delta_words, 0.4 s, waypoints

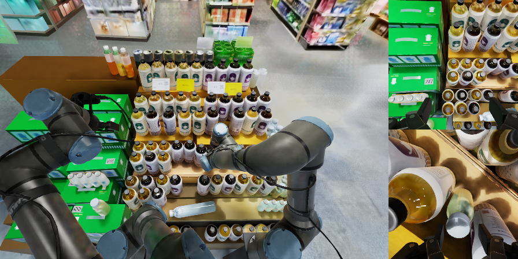R 149 985 638, 1 98 19, -77 13 -62, 55. L -348 554 449, 1 88 47, 100 -3 3, 88. Camera 1259, 1 77 64, 100 -2 0

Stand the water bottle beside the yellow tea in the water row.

R right 1 down 35 away 7 tipaway 0 open 1
